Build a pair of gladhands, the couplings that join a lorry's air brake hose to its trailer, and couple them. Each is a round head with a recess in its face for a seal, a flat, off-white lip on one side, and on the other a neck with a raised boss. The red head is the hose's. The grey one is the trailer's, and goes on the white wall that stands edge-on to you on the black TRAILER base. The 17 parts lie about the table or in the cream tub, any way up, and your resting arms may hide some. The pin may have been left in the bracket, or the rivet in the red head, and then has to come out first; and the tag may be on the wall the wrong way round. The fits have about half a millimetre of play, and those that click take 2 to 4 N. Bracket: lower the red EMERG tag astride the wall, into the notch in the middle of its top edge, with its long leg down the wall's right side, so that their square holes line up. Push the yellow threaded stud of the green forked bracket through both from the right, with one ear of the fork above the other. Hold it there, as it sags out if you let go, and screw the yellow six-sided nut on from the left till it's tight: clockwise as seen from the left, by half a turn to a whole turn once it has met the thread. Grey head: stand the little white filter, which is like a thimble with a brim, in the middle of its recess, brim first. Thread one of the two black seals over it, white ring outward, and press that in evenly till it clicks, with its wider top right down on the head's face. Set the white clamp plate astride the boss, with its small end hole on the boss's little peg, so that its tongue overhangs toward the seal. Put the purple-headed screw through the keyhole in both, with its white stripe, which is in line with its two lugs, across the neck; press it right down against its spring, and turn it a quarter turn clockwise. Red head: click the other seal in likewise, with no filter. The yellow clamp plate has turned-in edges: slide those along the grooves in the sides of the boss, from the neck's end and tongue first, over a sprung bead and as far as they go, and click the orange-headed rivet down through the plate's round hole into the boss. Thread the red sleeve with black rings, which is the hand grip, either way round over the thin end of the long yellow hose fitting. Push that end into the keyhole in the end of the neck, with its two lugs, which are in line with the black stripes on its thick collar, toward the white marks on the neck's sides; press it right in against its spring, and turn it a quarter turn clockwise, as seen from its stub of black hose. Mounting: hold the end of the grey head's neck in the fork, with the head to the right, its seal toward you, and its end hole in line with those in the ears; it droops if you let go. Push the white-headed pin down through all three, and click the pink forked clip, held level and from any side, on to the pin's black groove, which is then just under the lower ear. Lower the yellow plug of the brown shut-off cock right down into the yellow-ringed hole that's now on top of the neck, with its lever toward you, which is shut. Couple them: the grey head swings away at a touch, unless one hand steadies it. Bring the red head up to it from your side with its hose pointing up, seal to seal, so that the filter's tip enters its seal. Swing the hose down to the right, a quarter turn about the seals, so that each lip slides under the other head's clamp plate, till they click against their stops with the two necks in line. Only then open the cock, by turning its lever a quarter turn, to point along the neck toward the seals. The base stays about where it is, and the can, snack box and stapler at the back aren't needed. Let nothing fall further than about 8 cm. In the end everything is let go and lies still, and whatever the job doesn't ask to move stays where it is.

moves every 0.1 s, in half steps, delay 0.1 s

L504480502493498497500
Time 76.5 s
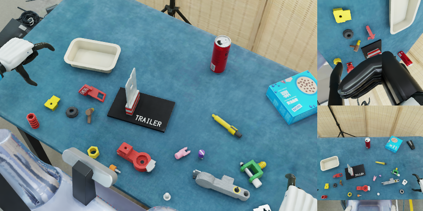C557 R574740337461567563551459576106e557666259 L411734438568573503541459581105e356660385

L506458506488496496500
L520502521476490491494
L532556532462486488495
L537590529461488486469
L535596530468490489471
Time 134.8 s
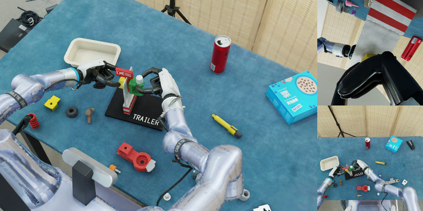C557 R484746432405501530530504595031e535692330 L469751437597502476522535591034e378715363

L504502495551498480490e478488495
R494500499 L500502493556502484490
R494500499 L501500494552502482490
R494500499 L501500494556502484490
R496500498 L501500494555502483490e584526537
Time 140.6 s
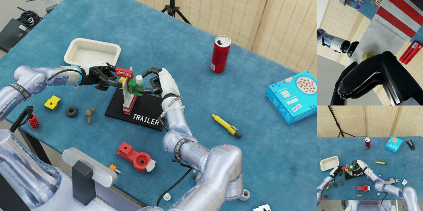C557 R484746432405501530530504595031e535692330 L470751437597499477520553582044e382715367

L503504493498502501485
L502502496500502500486
L502502496500502500486e491492508
L502502496498500501486e491492508
L502502496
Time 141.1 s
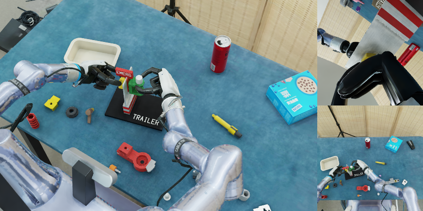C557 R484746432405501530530504595031e535692330 L469751437597501477518555582035e380714369

L502502496
L502502496521502492490
L502502496544502484490
L504502495551498480490
L501502494551498480490e472494463
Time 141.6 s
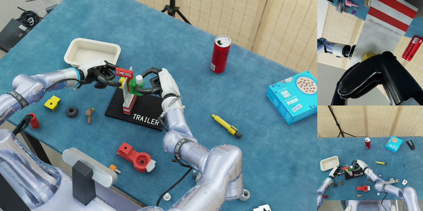C557 R484746432405501530530504595031e535692330 L470751437597501476523534591035e379716363

L501502494550498481490e475488494
R496502498 L501504494552500482490
R496502498 L500504493556502484490
R496500498 L500504493554502485490
R496500498 L501504494554502485490
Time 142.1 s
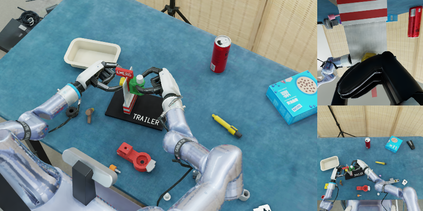C557 R484746433405501530530504595031e535692330 L470751436597496476523484596035e380716362

R496500498 L501504494553502484490
R496500498 L501504497530502491527
R497502499 L501502497516502499527e548498529
R497500499 L501502497504502502515
L502496496502502499506
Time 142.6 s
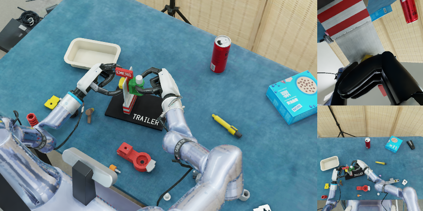C557 R484746432405500530530504595031e535692330 L470752436597496476520456587047e398719371

L499496498
L499496498
L501496497
hold
hold
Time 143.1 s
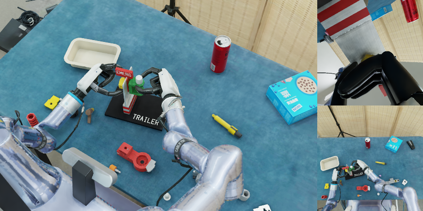C557 R484746432405500530530504595031e535692330 L470751436597495475520455587048e398719372

hold
hold
hold
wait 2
L496500500489500502500
L492500502480500505500
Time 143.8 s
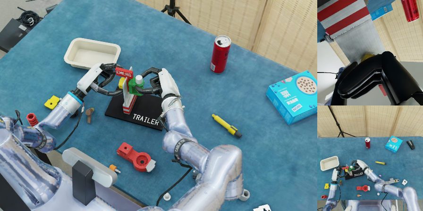C557 R484746432405501530530504595031e535692330 L470751436597495475520456588048e397718372

L491502501475500509500
L497500499475502509500
L499500498475502506500
L499500498476500507500
L499500498476500507500
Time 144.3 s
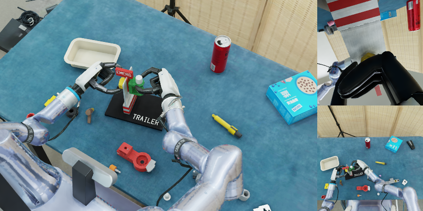C557 R484746432405501530530504595031e535692330 L469751436597496475523477594048e380714368

L498496501475500506500e465480500
L501498502486498504486e480486505
L503498498494500501486
L505500497497500499479
L503500498500500500484
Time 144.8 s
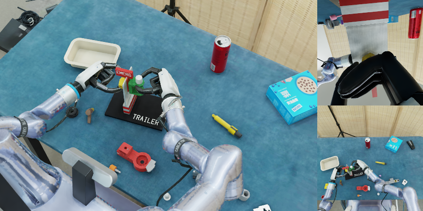C557 R484746432405501530530504595031e535692330 L469751436597497476523490597037e375711368

L503500498500500500488
L503500498500500500489
L503500498519500493489
L505500497539502488490
L505500497548502487490
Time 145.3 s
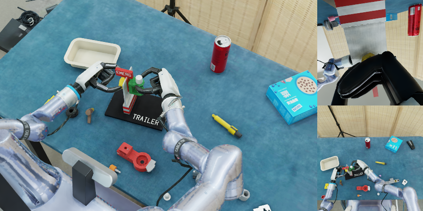C557 R484746432405501530530504595031e535692330 L469751436597495476523481596032e378713369

L507500496550500486490
L505500497531500493530
L504500495514500501530e544506506
L503500498503500501516
L500500500500500500505
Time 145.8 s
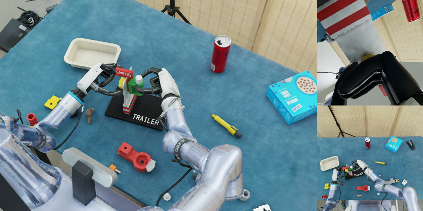C557 R484746432405501530530504595031e535692330 L470751436597495474521456587047e397718373

hold
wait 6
L496500500470500509500
L492500502442500517500
L490496495422500522500e340444465
L497494483414504525500e387460445
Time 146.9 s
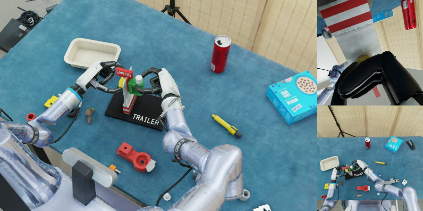C557 R484746432405501530530504595031e535692330 L469752438597497478521474594048e385716370

L502486477412506521500e514542367
L507480477413508519500e575564397
L499476479409506523500e579546472
L474488492401502533500e549506557
L472498496425496530486e526492569
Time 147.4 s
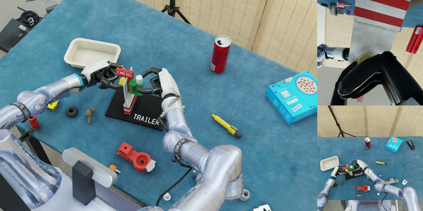C557 R484746432405501530530504595031e535692330 L473751437597496474526529592048e380717360

L475500497454494524486e507486554
L482502502488498515480
L497502499498500504485
L502500499500500500485
L502498499500500500485e476480517
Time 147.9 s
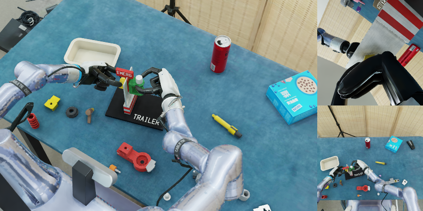C557 R484746432405500530530504595031e535692330 L470751436597501477519556581035e382715368

L502498499524500493485e469492479
L501500497549504488490
L501500497555500483490
L502498499553498479490
L502498499551498480490
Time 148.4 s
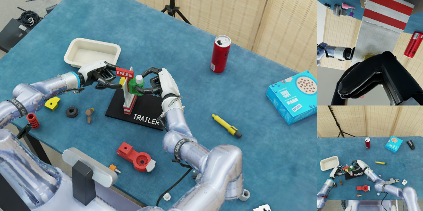C557 R484746432405501530530504595031e535692330 L470751436597500476523525594035e378716360

L502498499554498481490
L501498497555500483490
L501498497555500483490e556522522
L503498498555500483490e588528535
L503498498556500484490
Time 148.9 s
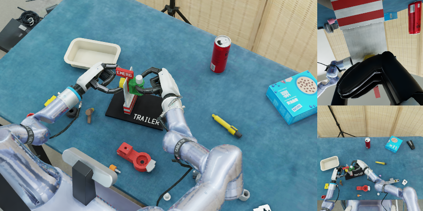C557 R484746432405501530530504595031e535692330 L470752436597496476523475594035e383717363

L502496499534500491526
L502496499517500497526e547500527
L502496499504500500514
L503500498500500500506
hold
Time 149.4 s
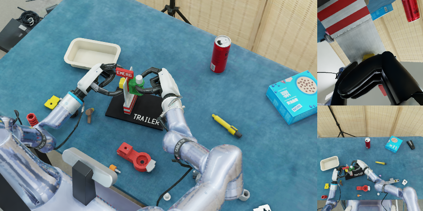C557 R484746432405501530530504595031e535692330 L470751436597495475521455587048e397719372

hold
hold
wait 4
L494500501483500506500
L489500502463500513500
L487500498456500516500
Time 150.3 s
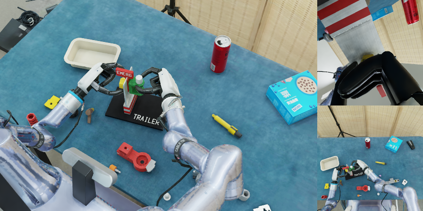C557 R484746432405501530530504595031e535692330 L470751436597496476521463590048e391717370

L495502496455500514500
L501500497456502513500
L497498499456502513500
L497498499455500511500
L499498498455500511500
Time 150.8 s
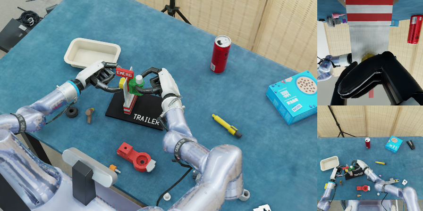C557 R484746432405501530530504595031e535692330 L469752436597500476524503597048e374713363

L502496496473500505486
L501498497491498501486
L500502500498500501479
L502500499500500500484e491494508
L502502499500500500488
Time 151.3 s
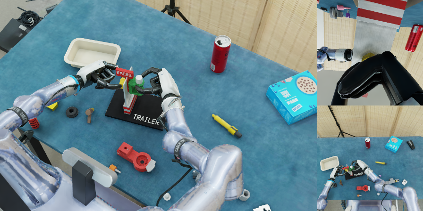C557 R484746432405501530530504595031e535692330 L470751436597499477523520595032e381718354

L501502497504502502489
L501502497501502502489
hold
hold
L502502499517500494490
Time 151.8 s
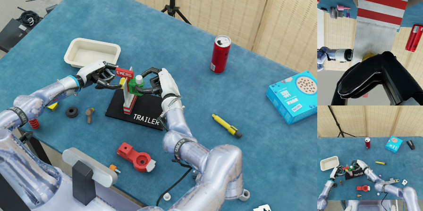C557 R484746432405501530530504595031e535692330 L470751436597499477523519595032e379717356

L502502499536500490490
L501502497542500488490
L501500497545500489490
L501500497545502489490
L501502497545502489490
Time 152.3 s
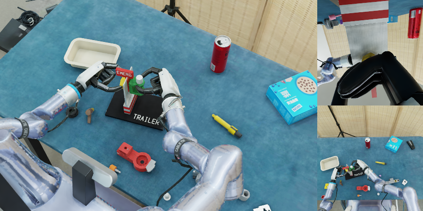C557 R484746432405501530530504595031e535692330 L470751436597497477523486596032e377713366

L502502499545500489490
L503500498545500489490
L502500499526500493530
L502500499509500499530
L502500499501500502516
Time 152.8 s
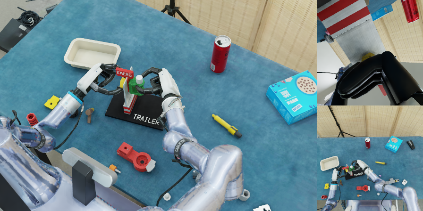C557 R484746432405501530530504595031e535692330 L470751436597496475521456587041e396718372

L500498500500500500505
hold
hold
hold
hold
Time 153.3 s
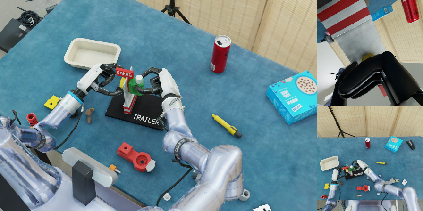C557 R484746432405501530530504595032e535692330 L470751436597496475521456587048e394718371

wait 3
L496500500472500508500
L494500501442500517500
L491498496425500523500e361454457
L497496488419504524500e412472441
L504490483417506521500e521536393
L504486483415504519500e573554424
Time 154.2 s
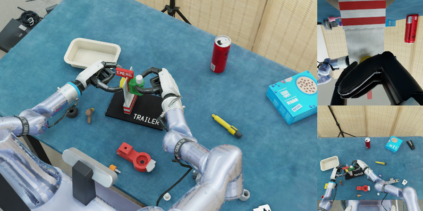C557 R484746432405501530530504595032e535692330 L470753438598500479521500598048e376713365

L496486486410504522500e571536496
L478496495405500533500e542498575
L477500498430496527486e516484579
L481502500463496520486e498480558
L490502504495500510479
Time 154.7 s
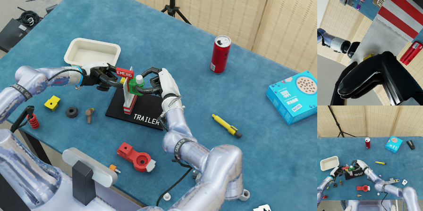C557 R484746432405501530530504595032e535692330 L471751436597499477520554582044e383716367

L503502498498502501485
L503500498500502500487
L503500498500500500488e477482516
L503500498524500493488e470494478
L504498495548504487488
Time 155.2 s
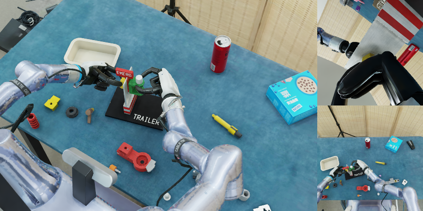C557 R484746432405501530530504595032e535692330 L470751436597502477519553583032e380714369

L504498495552500482490
L505498497552498482490
L503500498554498481490
L504500495554500481490
L502500496553502484490
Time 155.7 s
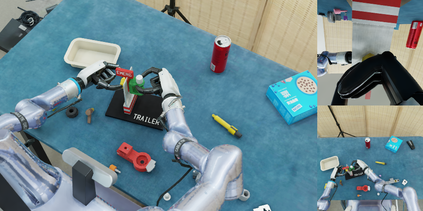C557 R484746432405501530530504595032e535692330 L470751436597499477523505597032e378716358

L502498496555502483490
L504498495555500483490e581524537
L504498495556500484490e622516573
L503498498532502492529
L503496498516502499529e540500527
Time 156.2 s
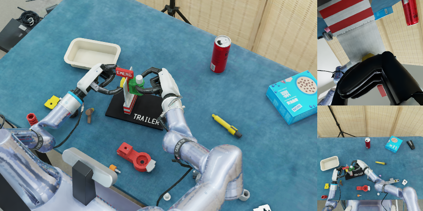C557 R484746432405501530530504595032e535692330 L470751436597496476520459589034e392719367

L503498498504500500516
L500502500500500500506
L500502500500500500505
hold
hold
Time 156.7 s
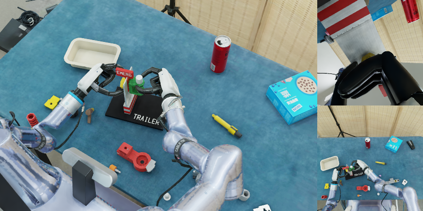C557 R484746432405501530530504595032e535692330 L471751436597496475520456587048e395719370

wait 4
L497500502470500509500
L494498501442500517500
L491496496425500523500e364460447
L496496486419504524500e415474442
L500492481415506522500e494514426
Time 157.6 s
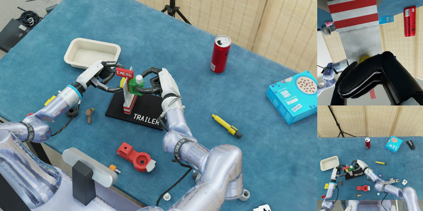C557 R484746432405501530530504595032e535692330 L470752438598499479521488597048e380716364

L499492484415504522500e546534453
L497488488411504524500e550520516
L486494492407502529500e528488588
L482498497434498526486e506478586
L486498499469500519486e493476558
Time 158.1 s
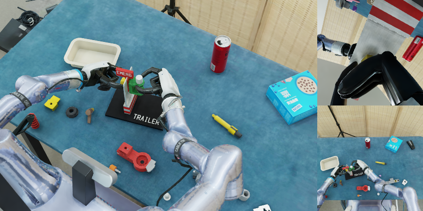C557 R484746432405501530530504595032e535692330 L472751436597498477521548585048e381717363

L496500500497502507479
L502502499500500500484
L502500499500500500486e487490510
L499500498500500500487e487490510
L501500497501502502487
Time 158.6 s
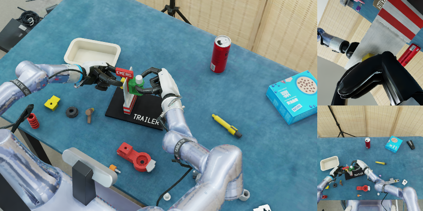C557 R484746432405501530530504595032e535692330 L470751436597501477519555581033e380714370

L501500497500500500487
hold
L502500499522500494490
L502500499545500486490
L501500497552498482490e481510432
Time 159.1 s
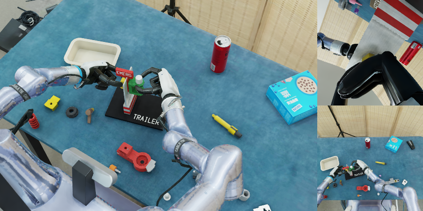C557 R484746432405501530530504595032e535692330 L471751436597502476521544587033e379714367

L501500497552498482490e480500456
L501500497556502484490
L499500498553500484490
L499500498555500483490
L501500497555500483490
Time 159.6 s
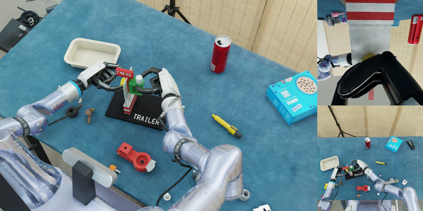C557 R484746432405501530530504595032e535692330 L471751436597499476524495597033e379716358

L501500497555500483490
L499500498555500483490
L500500500531500490528
L500498500517500501528e534498528
L500498500504500502515
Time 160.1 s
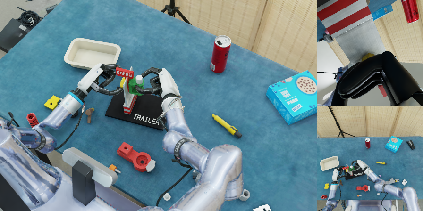C557 R484746432405501530530504595032e535692330 L471751436597496476520456588041e396719370

L501500497500500500506
L498500501500500500505
hold
hold
hold
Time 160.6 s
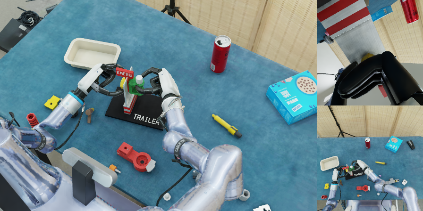C557 R484746432405501530530504595032e535692330 L471751436597497476520456587048e394719369

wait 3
L497500499469500510500
L494500501434500519500
L491496496414502525500e366460442
L498494485405504525500e437490424
L504490479401506526500e518524430
L497488483397504531500e546524491
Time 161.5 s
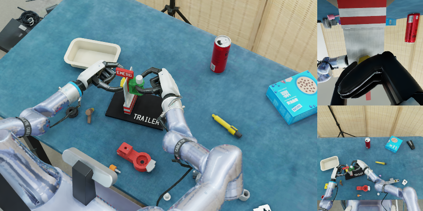C557 R484746432405501530530504595032e535692330 L471753438598498478522502598048e378715363

L492486484389504533500e534496571
L487482487385502535500e522456642
L479490489418500531486e508452624
L486488492454500521486e503462581
L500492496491502508479
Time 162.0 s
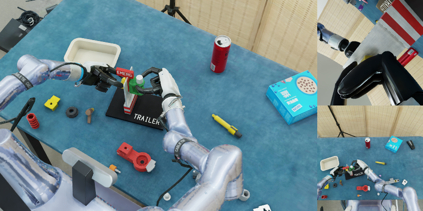C557 R484746432405501530530504595032e535692330 L470751436597501477517564575045e381712374

L502502496498500501484
L502500496500502500485
L503500498500502500485e493494504
L503500498499500498485
L502500496
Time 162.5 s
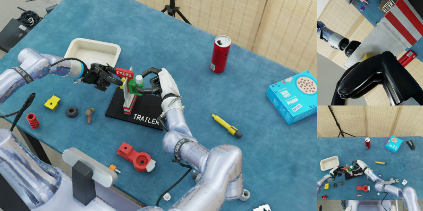C557 R484746432405501530530504595032e535692330 L470751436597503477516566573035e381710377

L502500496
L503500498522502494490
L503500498544502487490
L502500496551498483490
L502498496551498483490e476510430
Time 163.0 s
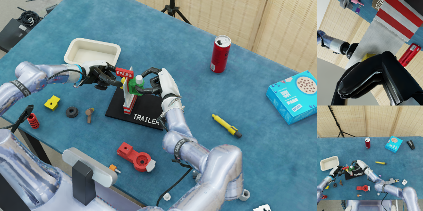C557 R484746432405501530530504595032e535692330 L470751436597502476520549585035e380714368

L502500496551500483490e473498453
L501500494553502486490
L502500496551500483490
L502500496551500483490
L500498496554500485490
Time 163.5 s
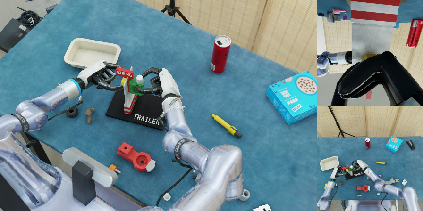C557 R484746432405501530530504595032e535692330 L471751436597498477523503597035e379716358

L500498496554502485490
L502502496554502485490
L501502497553500486490
R496500498 L498504501529500494528
R496500498 L497504502513500502528
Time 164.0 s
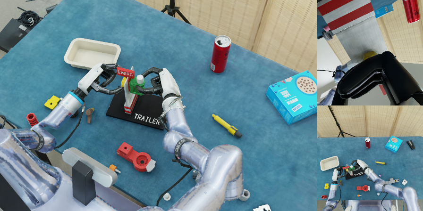C557 R484746433405501531531504595032e535692330 L471750435597495476520458589035e393720367

R494500499 L498504501501500502515
L499498498500500500506
hold
L496500500
hold
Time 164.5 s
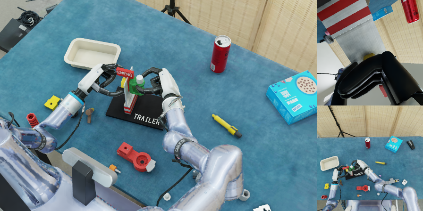C557 R484746432405501530530504595032e535692330 L471751435597496476520456588048e396719370

hold
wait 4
R502500499500500500514
R502500499500500500506
R504500500500500500521
R504500500500500500518
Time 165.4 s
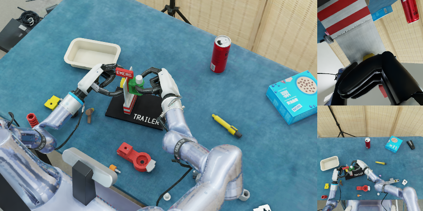C557 R483746432405501530530504595034e535692330 L471751435597496476520456587048e396719370

R507500500500502500510
R515500505502504499505
R517500504
R514500503
R509500504
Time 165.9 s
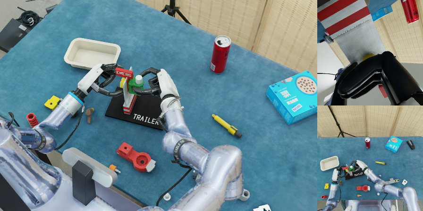C557 R483746432404500529529504596042e535692330 L471751435597496476520456587048e396719370

R507500503
R504498502
hold
hold
hold
